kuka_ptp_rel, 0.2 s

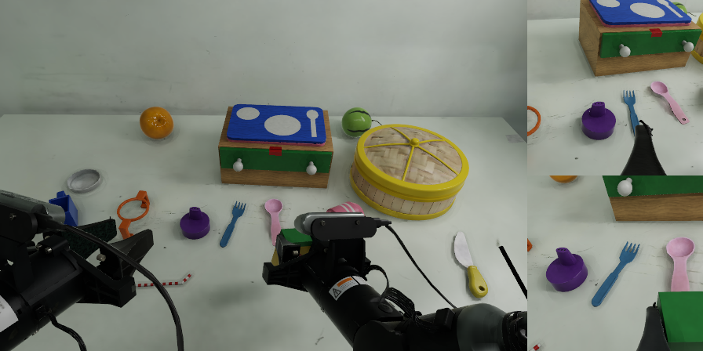R joints 56 102 -34 48 -45 -7, 316 -34 111, 85 33 -41, 24 -94 -24, 40. L joints -26 48 -16 -3 -10 -4, 257 173 204, 85 -41 -34, -39 -91 12, 49. Camera 12 19 520, 74 -1 -67, -1 -100 1

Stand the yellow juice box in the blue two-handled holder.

R: PTP_REL {A1 -1.59, A2 -1.79, A3 -1.93, A4 1.85, A5 4.86, A6 2.66}
R: GRIP(36.3)
L: PTP_REL {A1 8.04, A2 9.85, A3 -3.30, A4 33.65, A5 -14.16, A6 -34.69}
L: GRIP(50.1)
